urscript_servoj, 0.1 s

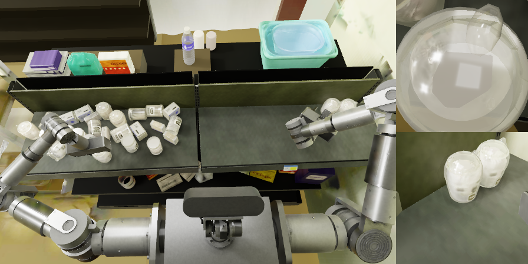R joints 32 80 -54 -114 61 85 148, 496 -512 148, 65 -60 -46, -68 -73 0, 80. L joints 16 25 -28 -112 102 -97 126, 375 502 74, 21 3 -98, 18 -98 0, 73. Camera -47 39 1086, 45 1 -89, -2 -100 -2
servoj([0.5555, 1.3964, -0.9447, -1.9818, 1.0581, 1.4826, 2.5787]) # right
rq_move(1) # right
servoj([0.2832, 0.4433, -0.4868, -1.9492, 1.7725, -1.7016, 2.2063]) # left
rq_move(23) # left

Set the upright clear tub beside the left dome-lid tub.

servoj([0.5557, 1.4062, -0.9375, -1.9944, 1.0514, 1.4834, 2.5816]) # right
servoj([0.2686, 0.4464, -0.4909, -1.9466, 1.7623, -1.7173, 2.2063]) # left
rq_move(40) # left
